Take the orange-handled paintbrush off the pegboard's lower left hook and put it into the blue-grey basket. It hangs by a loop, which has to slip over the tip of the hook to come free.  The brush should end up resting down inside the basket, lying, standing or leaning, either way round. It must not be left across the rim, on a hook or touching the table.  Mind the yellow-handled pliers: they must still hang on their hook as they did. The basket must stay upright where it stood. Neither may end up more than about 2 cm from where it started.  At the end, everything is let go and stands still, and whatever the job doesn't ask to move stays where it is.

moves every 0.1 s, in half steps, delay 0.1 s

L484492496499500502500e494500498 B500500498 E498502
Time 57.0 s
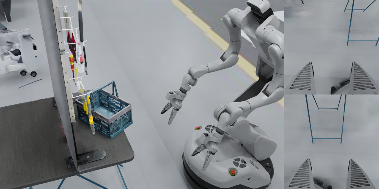C534 R541873714453586482467501595119e656767743 L585875606455587482465501594119e696767637 E500533

L442470483497502508500e474502490
L386436469494504517500e446504478
L332398454491504524500e418502468
L289358443489506530500e394496459
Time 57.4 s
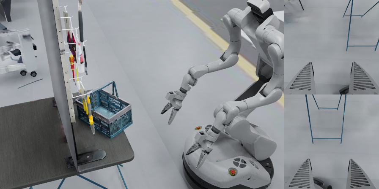C534 R541873714453586482467501595119e656767743 L566864601447582480467501594119e688767634 E500533

L263316438489508536500e377486451
L347372457491504524500e422488469
L346352455489504526500e416480467
L312300449487506531500e392464459
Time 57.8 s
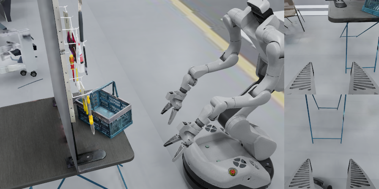C534 R541873714453586483467501595119e656767743 L531837592432570478470501595119e669765626 E500533

L356336458489504526500e418472468
L365322462489504526500e421462467
L349280460487506531500e404446461
L386322469489504526500e430458470
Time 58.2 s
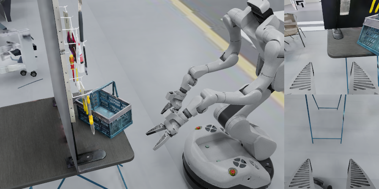C534 R541873714453586483468501595119e656767743 L500798583419553476473503596119e653758620 E500533

L405326474490504522500e435454474
L403304476489504524500e427442472
L399274474486504527500e424434470
L428322482488504521500e444446478
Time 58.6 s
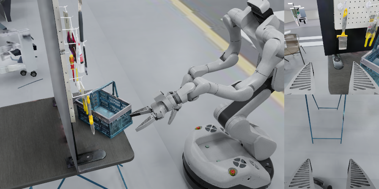C534 R541873714453586483468501595119e656767743 L481762579411537475475506597119e639749615 E500533

L459388490493502512500e467464486
L482452496498500506500e488484493
L496488499
hold
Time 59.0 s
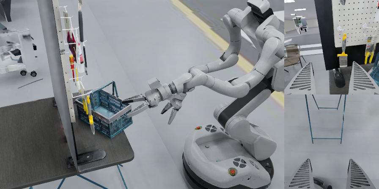C534 R541873714453586483468501595119e655767743 L476748578409531474475508597119e633743612 E500533

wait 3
B504497500
B508495500
B512492500
B516490500
B518489500
B519488500
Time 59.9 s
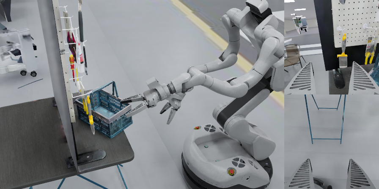C534 R538873715453586483468501595119e653767744 L473748578409531474475508597119e631743613 E500533

B519488500
B519488500
B519488500
B519488500
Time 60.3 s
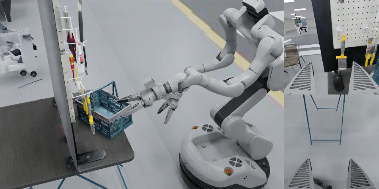C534 R533873716453586483468501595119e648767745 L468748579409531474475508597119e626743614 E500533

B519488500
B518488500
B518487500
B518487500
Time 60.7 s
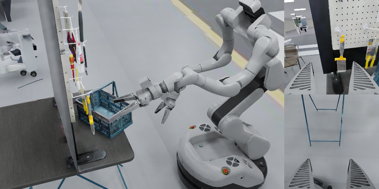C534 R528873717453586483468501595119e643767746 L464748580409531474475508597119e621743615 E500533

B519488500
B519488500
B519488500
B519488500
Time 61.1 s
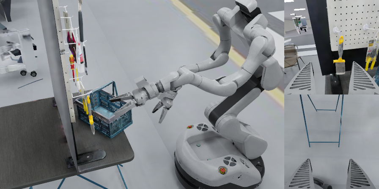C534 R524873718453586483468501595119e639767747 L459748581409531474475508597119e616743616 E500533

B519488500
B519488500
B519488500
B519488500
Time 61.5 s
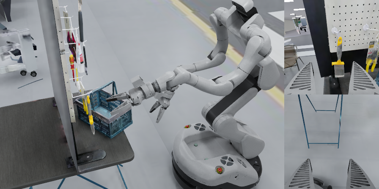C534 R519873719453586483468501595119e634767748 L454748582409531474475508597119e612743617 E500533

B518488500
B518488500
B518488500
B519488500
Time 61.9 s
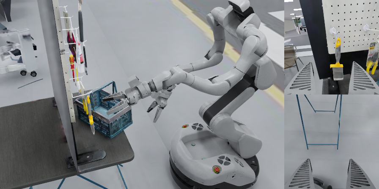C534 R514873720453586483468501595119e629767749 L449748583409531474475508597119e607743618 E500533

B519488500
B519487500
B519487500
B519487500
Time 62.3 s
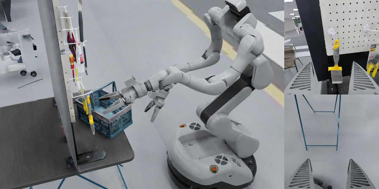C534 R509873721453586483468501595119e624767750 L444748585409531474475508597119e601743619 E500533

B519488500
B519488500
B519488500
B514491500
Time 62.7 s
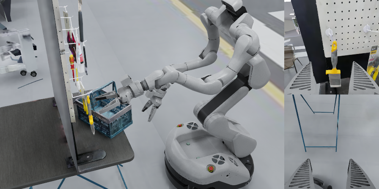C534 R504873722453586483468501595119e620767751 L440748586409531474475508597119e597743620 E500533

B510493500
B506496500
hold
hold
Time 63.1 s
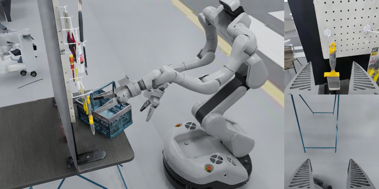C534 R502873723453586483468501595119e617767752 L437748586409531474475508597119e595743621 E500533

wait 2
L496498501500502500493
L491496501500504500493
L487494502500504500478
L485492499500504500482
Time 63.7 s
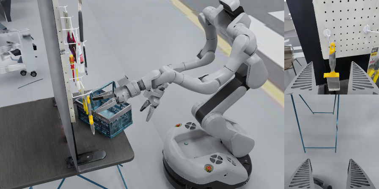C534 R502873723453586483468501595119e617767752 L436748586408532476477508597101e594742620 E500533

L485492501499506502492
L489494500
L489498500500502500484
L489496502500502500484
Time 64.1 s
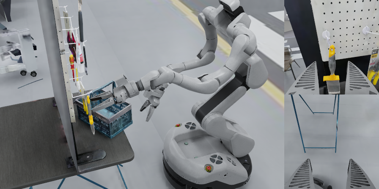C534 R502873723453586483468501595119e617767752 L434747586408531478479508597079e593740618 E500533

L489494502500504500491
L491496501
L492496499
L493496502
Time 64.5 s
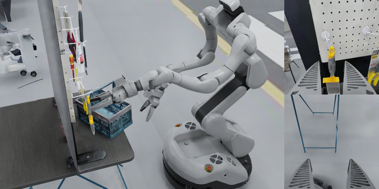C534 R502873723453586483468501595119e617767752 L432747586407531479480508598073e592738617 E500533

L493498502500502500482
L493500502500502500482
L493500502500502500491
L493498502
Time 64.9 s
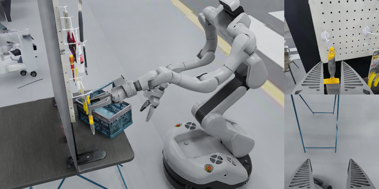C534 R502873723453586483468501595119e617767752 L431747586407531479481508598054e591737617 E500533

L494498500
L494498500
L495498502
L495498502
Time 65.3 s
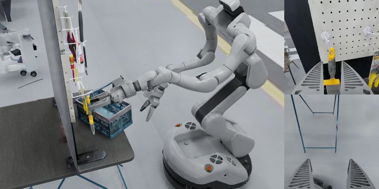C534 R502873723453586483468501595119e617767752 L430747585407531479481508598054e591736617 E500533

L493500502500500500492
L493500502500500500492
L493498502500500500494
L493498502
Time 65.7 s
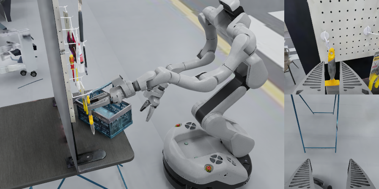C534 R502873723453586483468501595119e617767752 L430747585407532479481508598045e590736617 E500533

L496498501499500502460
L497498501499500502460
L499502502500500500474
L499502502500500500479
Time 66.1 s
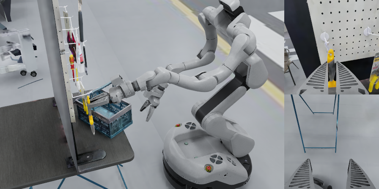C534 R502873723453586483468501595119e617767752 L429746585407531479481508598021e590736617 E500533

L500502500500500500479
L500502500500500500479
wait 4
L502498501
L502494501
L508488503
L511482504
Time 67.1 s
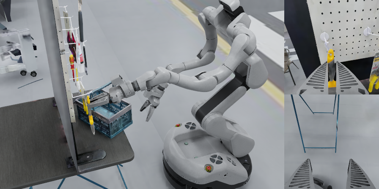C534 R502873723453586483468501595119e617767752 L429746586407531479481508598021e590736617 E500533

L515480505
L518480504
L520484503
L520486503
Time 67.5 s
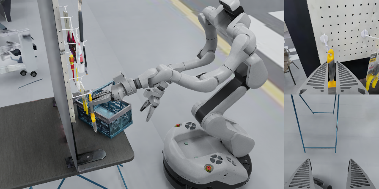C534 R502873723453586483468501595119e617767752 L432743587407531480481508598021e591737617 E500533

L515490501
L515490501
L516490502
L516490502
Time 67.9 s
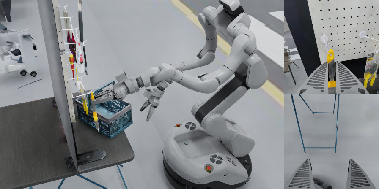C534 R502873723453586483468501595119e617767752 L435742588407531480481508598021e593739618 E500533

L511492500
L511486500
L515480501
L516476502
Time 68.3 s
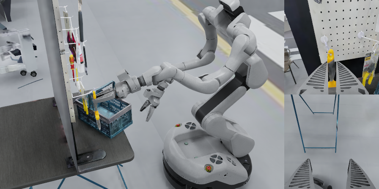C534 R502873723453586483468501595119e617767752 L438740589407531480481508598021e594740618 E500533

L516474502
L515478501
L511482498
L507488498
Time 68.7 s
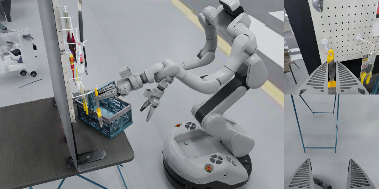C534 R502873723453586483468501595119e617767752 L440737590407531480481508598021e594741618 E500533

L503492497
L503494497
L501494496
L501494496
L501494496
L501494498
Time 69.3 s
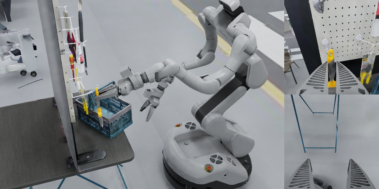C534 R502873723453586483468501595119e617767752 L440737590407531479481508598021e595741618 E500533

L500494500
hold
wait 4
L501500504e500500500
L501498515497500501490e503504503
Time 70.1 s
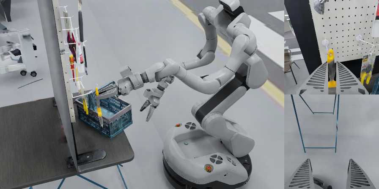C534 R502873723453586483468501595119e617767752 L440736589407531479481508598021e595741618 E500533

L499498532495498502490e505510510
L501498551494496504490e507516517
L503496569494496506490e508522524
L511494583493494508490e511526527
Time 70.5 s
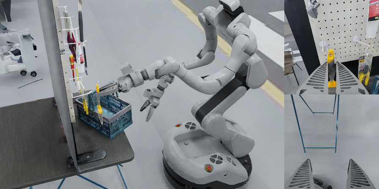C534 R502873723453586483468501595119e617767752 L441735600407526474477513596021e596744621 E500533

L517494595493494508490e514528531
L526492605495494509490e517530536
L537492611498494510490e520532539
L546494614500494511490e524534540
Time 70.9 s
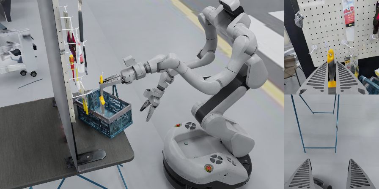C534 R502873723453586483468501595119e617767752 L445732617407520469472516595021e598749627 E500533

L555496613503494510490e524532539
L561498607507494509490e524530539
L565498598508496507490e525528537
L566502588509496505490e526524535
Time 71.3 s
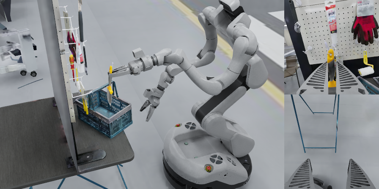C534 R502873723453586483468501595119e617767752 L457731638407515465467511594021e602754634 E500533

L562504576509496503490e523520532
L553504559510496502490e518516526
L542502543508498501490e514512520
L527502527e512508513
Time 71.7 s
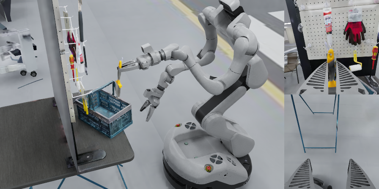C534 R502873723453586483468501595119e617767752 L467731650408515463464506593021e605757639 E500533

L512504515e506504506
L504506508
L502504505
L502504507
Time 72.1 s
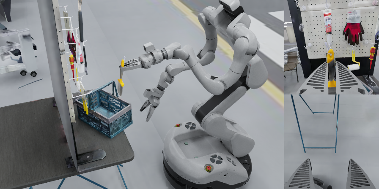C534 R502873723453586483468501595119e617767752 L469730651408515463464505593021e606758640 E500533

L500504506
L501506504
L501504503
L501504503
hold
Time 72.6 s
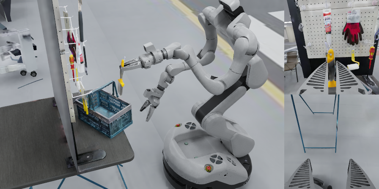C534 R502873723453586483468501595119e617767752 L469731652408515464464505593021e606758640 E500533

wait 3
L498508499502498501490e502502501
L489526500e506504500
L483552500502498501490e514506497
L477578498501496503490e519508494
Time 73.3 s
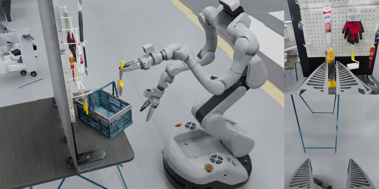C534 R502873723453586483468501595119e617767752 L467736652408515463463503593021e607758640 E500533

L478598496e524510492
L483612494501498503490e528512493
L492616493499498504490e531512492
L500618494496498505490e531512492
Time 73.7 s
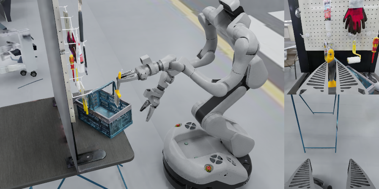C534 R502873723453586483468501595119e617767752 L463757652409513462461502592021e612760639 E500533

L509612493494500506490e529510491
L517600495494502506490e529510491
L520584497494504504490e524508492
L518562498494504504490e519506494
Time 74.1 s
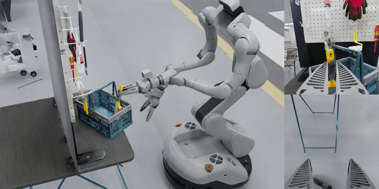C534 R502873723453586483468501595119e617767752 L466776651408508462462503593021e617762638 E500533

L513538498495502502490e512504496
L506516500e504502499
hold
hold
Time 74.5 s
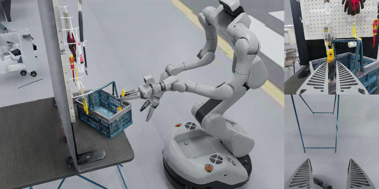C534 R502873723453586483468501595119e617767752 L468782651407507463463504593021e618763637 E500533

hold
L498496499
hold
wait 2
L500498500500500500537
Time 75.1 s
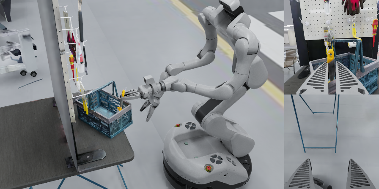C534 R502873723453586483468501595119e617767752 L467781651407507463463505593021e618763637 E500533

L500498500500500500537
L500498500500500500532
L500498500500500500507
hold
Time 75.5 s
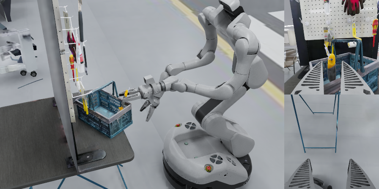C534 R502873723453586483468501595119e617767752 L467781651407507463463505593056e619763637 E500533

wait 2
L506498502
L509498503
L519500507
L524500509e534514517
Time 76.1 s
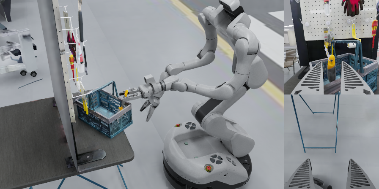C534 R502873723453586483468501595119e617767752 L469780652407506463463505593056e620763638 E500533

L528500512e539516522
L530506517
L529502515
L528500510
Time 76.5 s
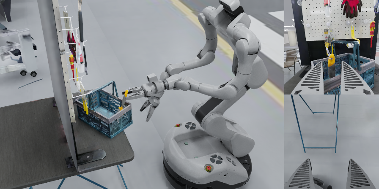C534 R502873723453586483468501595119e617767752 L474779654407506463463505593056e626766641 E500533

L526496511500500500506e533510516
L522490510500500500506e535510521
L521490512503500499506
L521486512
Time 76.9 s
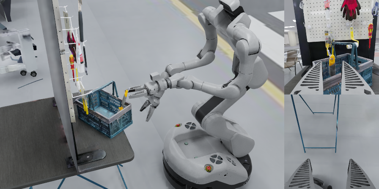C534 R502873723453586483468501595119e617767752 L478777655407506463463505593061e631767642 E500533

L520484509500500500505
L521484507
L521484507500500500505e529506519
L520484509e530506523
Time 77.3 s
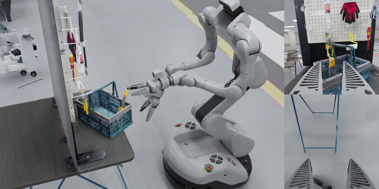C534 R502873723453586483468501595119e617767752 L481773656407505463463505593065e634767644 E500533

L517492511
L512494507
L507496505
L503500503
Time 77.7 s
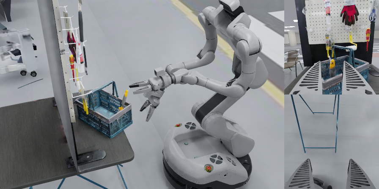C534 R502873723453586483468501595119e617767752 L483771657407506463463504593066e637768646 E500533

L503502503
L503502503
L501502504
hold
hold
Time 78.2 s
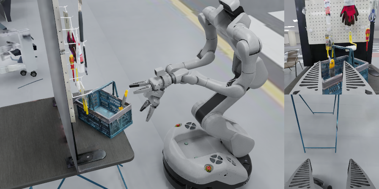C534 R502873723453586483468501595119e617767752 L483771658407506463463504593066e637768646 E500533

hold
hold
hold
hold
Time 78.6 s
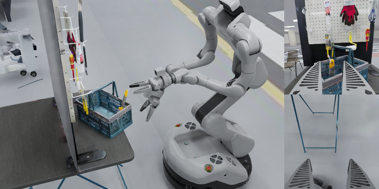C534 R502873723453586483468501595119e617767752 L483771658407506463463505593066e637768646 E500533

hold
hold
hold
hold
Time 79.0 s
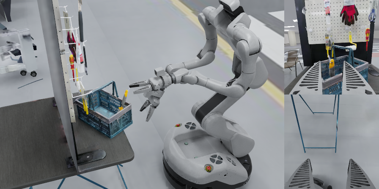C534 R502873723453586483468501595119e617767752 L483771658407506463463505593066e637768646 E500533

hold
hold
hold
hold
